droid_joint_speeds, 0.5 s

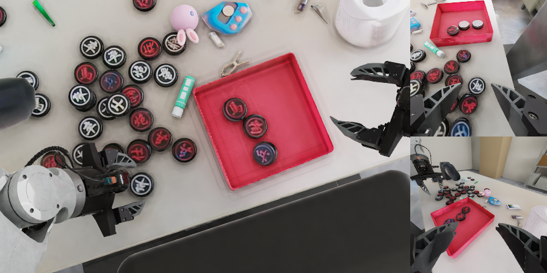R joints -120 -52 82 -69 19 -36 39, 218 -264 126, 57 67 -47, 76 -65 0, 78. L joints 96 -55 -52 -76 23 -5 -46, 199 113 48, -2 -55 -83, -100 6 -1, 59. Camera 86 22 1075, 15 -5 -99, -30 -95 0

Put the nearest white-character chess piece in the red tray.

[0.00, 0.00, 0.00, 0.00, 0.00, 0.00, 0.00, 0.01, 0.01, 0.00, -0.05, 0.09, -0.07, -0.08, 0.03, 0.26]
